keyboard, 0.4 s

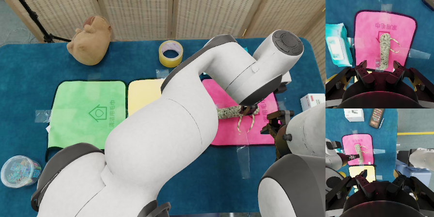R 231 496 78, -1 100 3, -2 3 -100, 85. L 256 713 298, 0 100 3, 16 3 -99, 85. Camera 822, 0 94 34, 100 0 0

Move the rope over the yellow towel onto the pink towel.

L> f1 s1
